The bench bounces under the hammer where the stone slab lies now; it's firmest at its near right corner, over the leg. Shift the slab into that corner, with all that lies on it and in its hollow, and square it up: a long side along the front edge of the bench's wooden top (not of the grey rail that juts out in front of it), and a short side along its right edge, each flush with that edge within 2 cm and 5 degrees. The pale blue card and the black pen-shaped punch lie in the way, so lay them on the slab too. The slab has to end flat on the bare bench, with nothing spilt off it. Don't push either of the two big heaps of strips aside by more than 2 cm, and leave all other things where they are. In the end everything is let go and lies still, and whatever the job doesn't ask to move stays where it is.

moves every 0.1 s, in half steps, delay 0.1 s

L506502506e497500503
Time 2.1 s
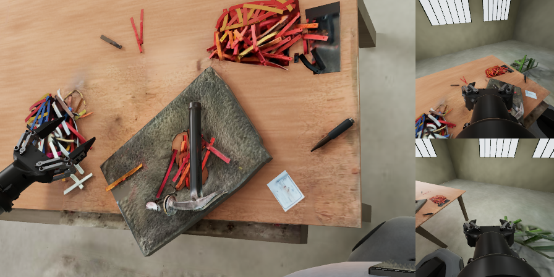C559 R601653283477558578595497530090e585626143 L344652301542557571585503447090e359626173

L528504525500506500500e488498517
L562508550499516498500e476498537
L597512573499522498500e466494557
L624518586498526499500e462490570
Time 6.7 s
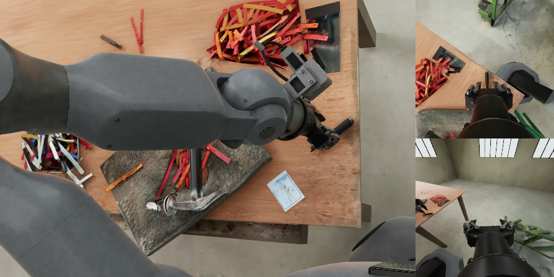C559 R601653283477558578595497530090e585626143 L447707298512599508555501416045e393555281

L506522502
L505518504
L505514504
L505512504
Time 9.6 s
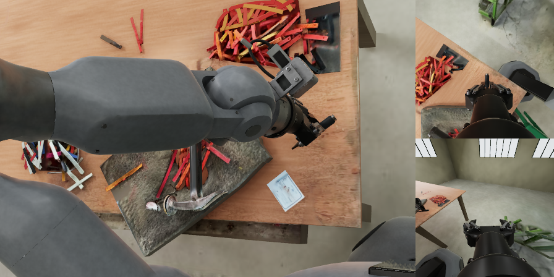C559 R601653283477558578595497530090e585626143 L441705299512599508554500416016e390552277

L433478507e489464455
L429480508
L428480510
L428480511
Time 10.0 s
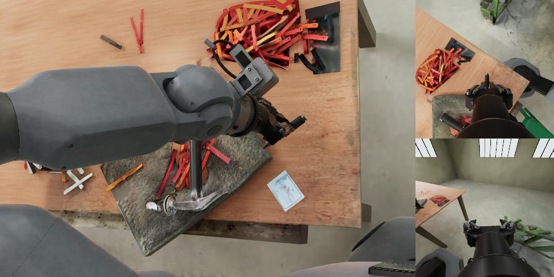C559 R601653283477558578595497530090e585626143 L428701300512599508554500416016e385546268

L429482512
L429484512
L428486511
L428488511
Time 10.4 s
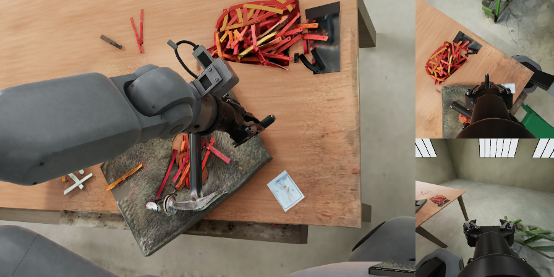C559 R601653283477558578595497530090e585626143 L414698301512599508554500416016e381544260

L428492511
L426494511
L426496509
L426496511
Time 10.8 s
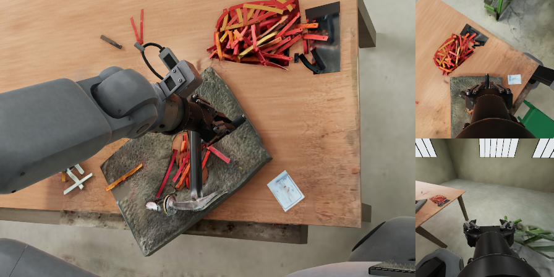C559 R601653283477558578595497530090e585626143 L400697303512599508554500416016e378543255

L424498510
L426498511
L426498509
L424498510
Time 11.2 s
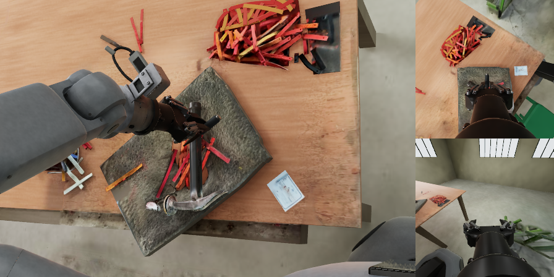C559 R601653283477558578595497530090e585626143 L387697304512599508554500416016e376543253

L426498509
L426498509
L424498510
L424498510
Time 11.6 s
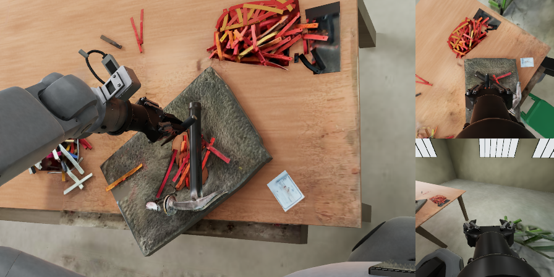C559 R601653283477558578595497530090e585626143 L371696306512599508554500416016e373546251

L425504506
L424508504e472528496
L428510503e472528496
L450532506
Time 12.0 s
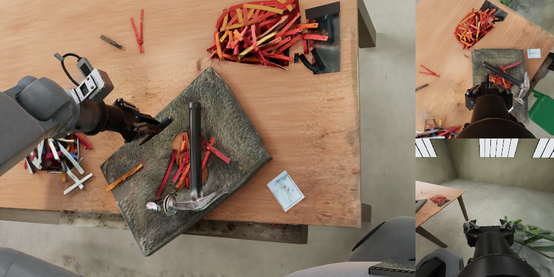C559 R601653283477558578595497530090e585626143 L357697307512599508554500416016e369550251

L468558503
L486560498
L496548499
L499526502500500500514
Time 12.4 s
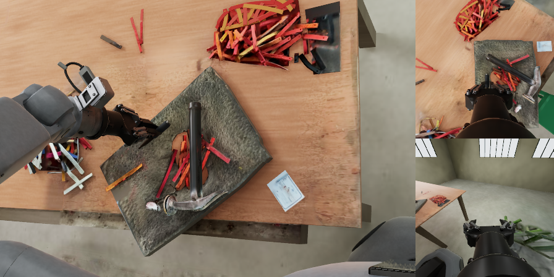C559 R601653283477558578595497530090e585626143 L351707308512599509555501416016e364558254

L499510498498500499513
L498500499500500500520
L501498498500500500513
L501474498500500500516
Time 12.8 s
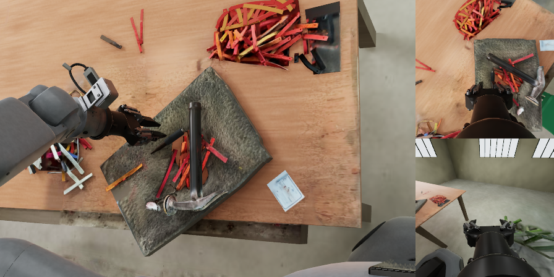C559 R601653283477558578595497530090e585626143 L351709308512599509555501416033e363559254

L501452498500500500510
L499432502500500500514
L501426498500500500509
L499452502500500500506
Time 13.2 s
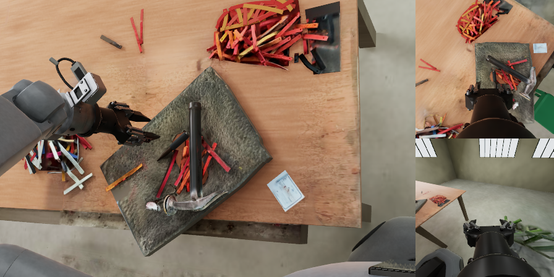C559 R601653283477558578595497530090e585626143 L351699308512599508555500416051e366554252

L502486499
L501500496
hold
hold
L512516487500496500490
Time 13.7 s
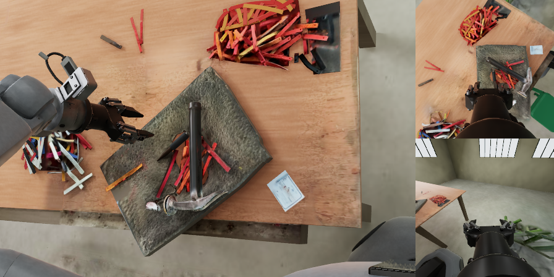C559 R601653283477558578595497530090e585626143 L351695308512599508555500416054e368550250

L526530477500494500490
L537540467499494498482
L537540467498494499487
L522526475498496499492
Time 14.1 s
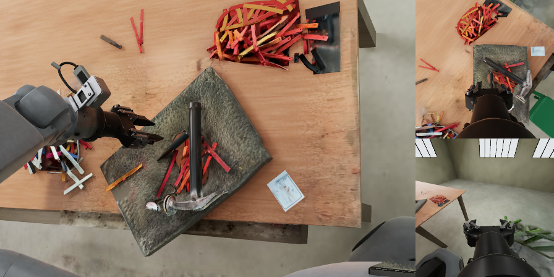C559 R601653283477558578595497530090e585626143 L355700306511599509558501418041e367551250

L518528482499498498493
L512534489500496500495
L515530486
L509524492
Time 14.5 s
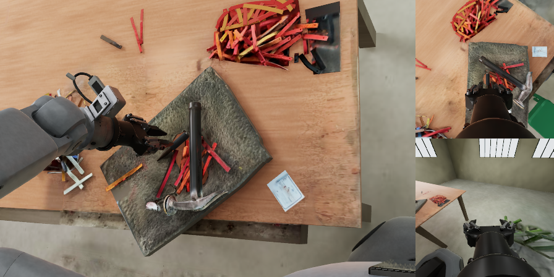C559 R601653283477558578595497530090e585626143 L358706302511599509560501420030e365554251

L503522497
L501522496
L500518500
L500510500
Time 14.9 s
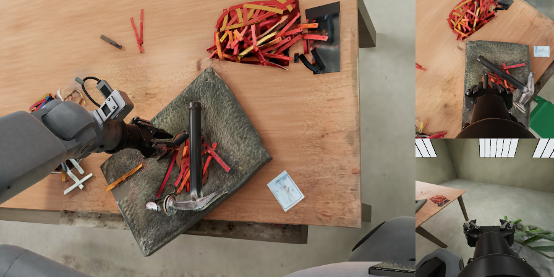C559 R601653283477558578595497530090e585626143 L359711301511599509560500420029e364557252

L498508499
L498510499
L499510498
L498508499
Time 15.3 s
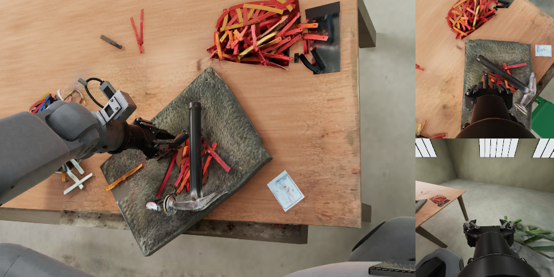C559 R601653283477558578595497530090e585626143 L359712301511599509560500420029e363558252

L498508499
L498508499
L501508498
L500504500
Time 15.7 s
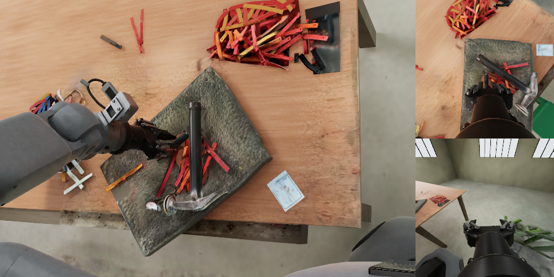C559 R601653283477558578595497530090e585626143 L359714301511599509560500420029e363559253

hold
hold
hold
hold
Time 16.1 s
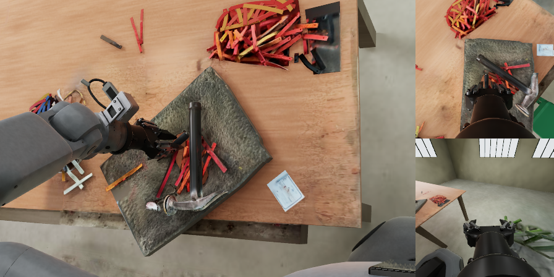C559 R601653283477558578595497530090e585626143 L359714301511599509560500420029e362560253

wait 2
L501502498500500500479
L501500498500500500479
L500500500500500500487
L500500500500500500493
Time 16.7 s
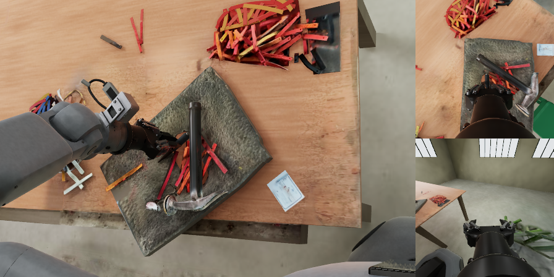C559 R601653283477558578595497530090e585626143 L359714301511599509560500420016e362560253

L500500500500500500493
L500500500500500500493
L499474498
L499446498
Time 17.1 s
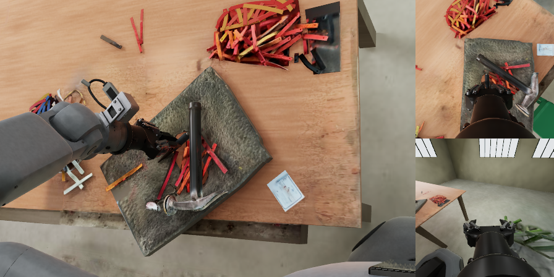C559 R601653283477558578595497530090e585626143 L359714301511599509560500420016e363559252

L481442486502502501490
L464454466502504501490
L453478448500504500490
L451492449
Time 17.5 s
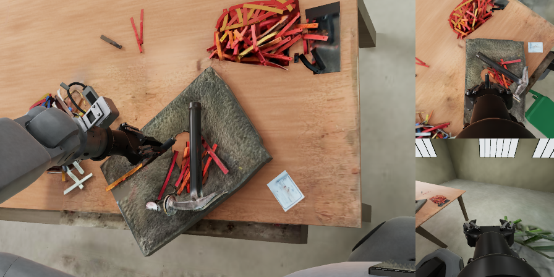C559 R601653283477558578595497530090e585626143 L354705296511599509558501419016e366552248

L463498464
L462498466500502500490
L455496457500506500490
L461498463
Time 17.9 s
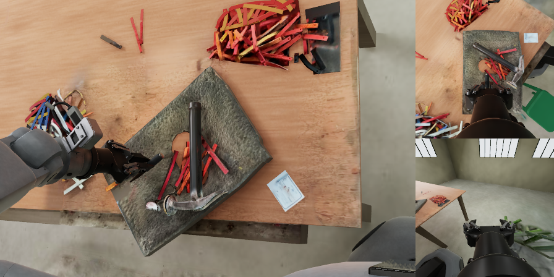C559 R601653283477558578595497530090e585626143 L348704289512599509556500417016e365551245

L464504466500502500490
L458510460
L464524468
L481532488
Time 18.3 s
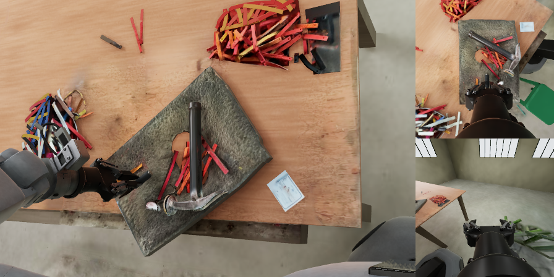C559 R601653283477558578595497530090e585626143 L339706279512599508555500416016e363552244

L497522497502502501514
L498508499502502501512
L499498502500500500517
L500496500500500500510
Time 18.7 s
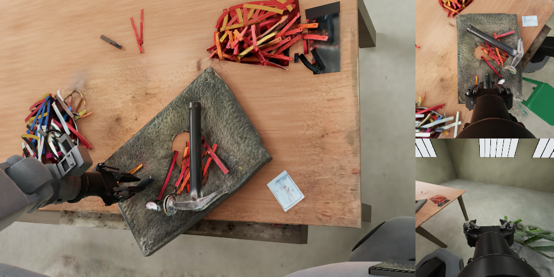C559 R601653283477558578595497530090e585626143 L337710278512599508554500416027e362555244

L499474502500500500515
L499452502500500500511
L501428504502500501519
L502416501502498501514
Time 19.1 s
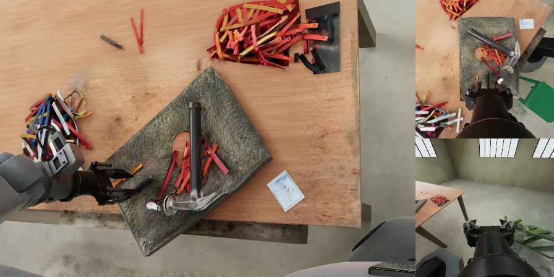C559 R601653283477558578595497530090e585626143 L337703278512599508554500416045e364551243

L501448502500498500509
L501484502
hold
hold
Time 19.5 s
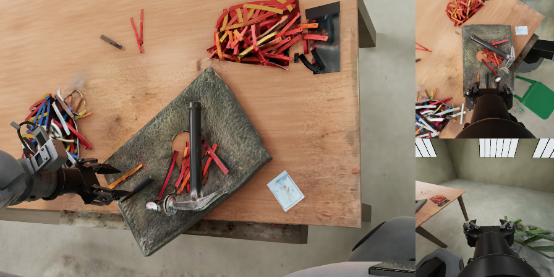C559 R601653283477558578595497530090e585626143 L337694278512599507554500416056e369544242

hold
L527500500502514501500
L553500497501528502500
L575502494501534502500
L580502493501536502500
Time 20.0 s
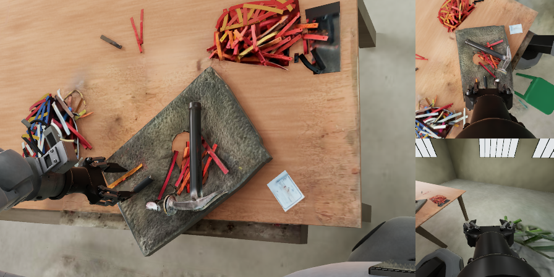C559 R601653283477558578595497530090e585626143 L341694278511599507546501411056e371543242

L556502494500522500500
L554502495500522500500
L562502494499530502500
L552502495500522500500
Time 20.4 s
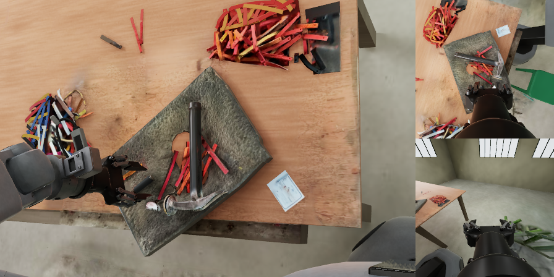C559 R601653283477558578595497530090e585626143 L355695277510599505524503403056e375539243

L552502493500522500500
L565502493499530502500
L554502495500522500500
L552502493500524500500
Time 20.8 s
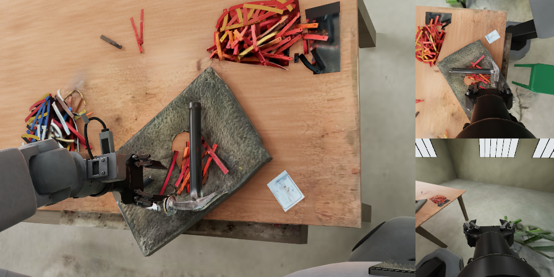C559 R601653283477558578595497530090e585626143 L364695276509599504507503400056e379537244

L561502491501532504500
L552502493499522502500
L555504492500522500500
L562506494501532502500
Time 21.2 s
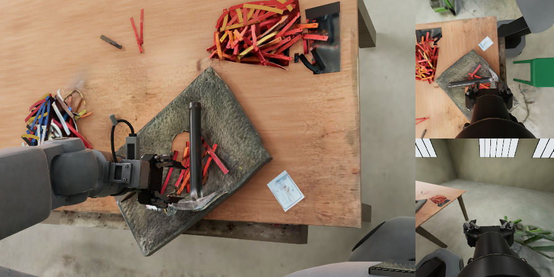C559 R601653283477558578595497530090e585626143 L375695275509600502490503401056e381535244

L552504493500522500500
L551508490498522499505
L561512493499532504505
L550508492499522502500
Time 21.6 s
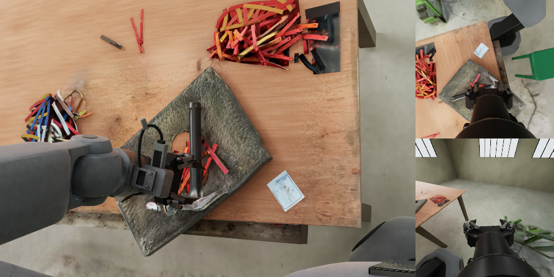C559 R601653283477558578595497530090e585626143 L385697275506600501469503405059e383535247

L551510490500522500500
L561518493501532502500
L549514490500524500500
L549516490498524499500
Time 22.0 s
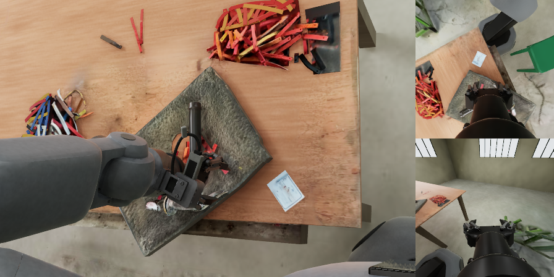C559 R601653283477558578595497530090e585626143 L396699274505600501452503412061e385536252

L558522495499532504500
L549516490498522501500
L550516488498522499500e503520532
L557524492501532502500
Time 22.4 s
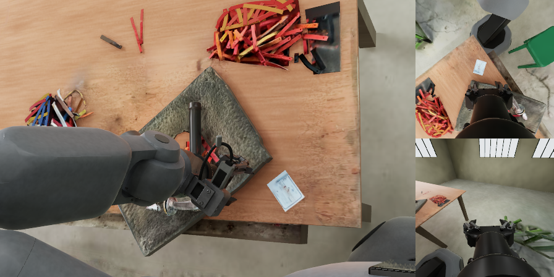C559 R601653283477558578595497530090e585626143 L405703273503600500438502422061e386539259

L547518489500524500500
L543518488498520501500
L544520494499524502500
L547522489498526501500
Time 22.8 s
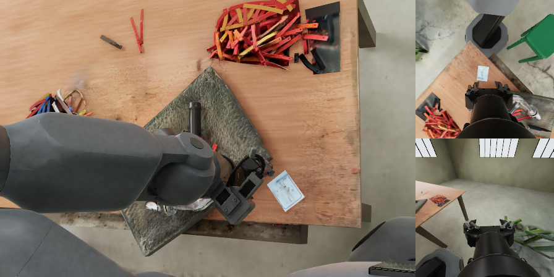C559 R601653283477558578595497530090e585626143 L414707273501600501425501434061e388544267

L526512491500514500500
L514516494500506500500
L510522495498504499500
L512522495
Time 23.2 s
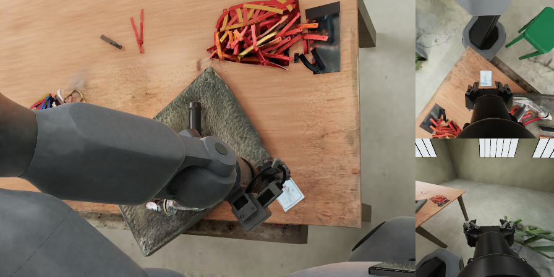C559 R601653283477558578595497530090e585626143 L419710272501600501419501441061e391547273

L508518500500504500500
L507516498
L505512497
L502510499
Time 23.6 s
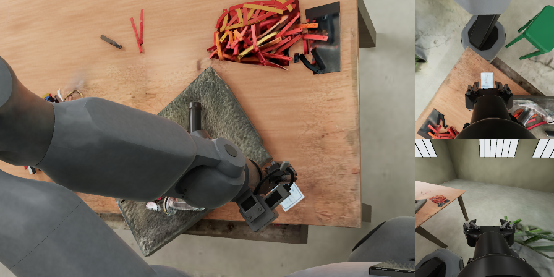C559 R601653283477558578595497530090e585626143 L420714271501600500418500443061e392552278

L502510501
L502510501
L502508501
L502508501
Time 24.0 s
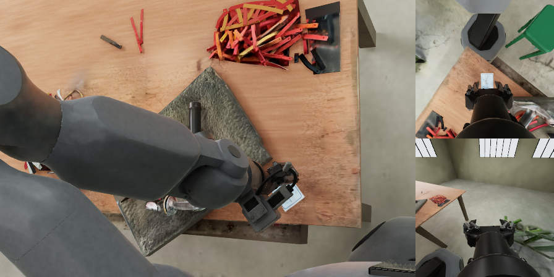C559 R601653283477558578595497530090e585626143 L421716271501600500418500443061e392554280

L502506501
hold
hold
hold
hold
L500504500
L500504500
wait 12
L502500501
L502494501
L502496501
